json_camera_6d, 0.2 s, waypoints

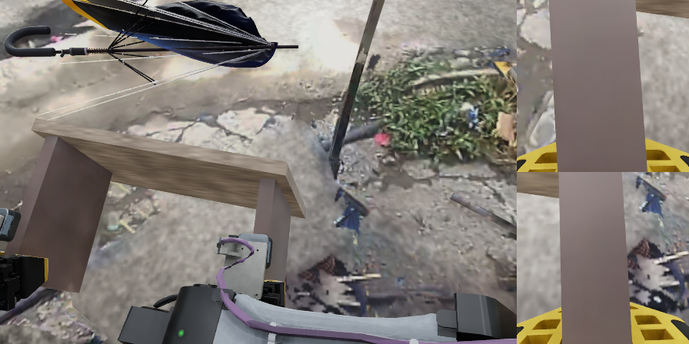R 4 168 577, 28 -14 95, 96 2 -28, 24. L -347 140 605, 30 -9 95, 95 6 -30, 25. Camera 704, -2 -55 -83
{"right": {"position": [0.004, 0.168, 0.577], "rotation": [-0.017, -0.990, -0.142, 0.959, 0.024, -0.282], "gripper": 0.024}, "left": {"position": [-0.347, 0.140, 0.605], "rotation": [0.027, -0.995, -0.100, 0.953, 0.056, -0.296], "gripper": 0.025}}

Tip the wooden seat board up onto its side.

{"right": {"position": [0.002, 0.183, 0.580], "rotation": [-0.005, -0.998, -0.065, 0.963, 0.013, -0.270], "gripper": 0.020}, "left": {"position": [-0.351, 0.146, 0.602], "rotation": [0.011, -0.998, -0.056, 0.961, 0.026, -0.276], "gripper": 0.021}}
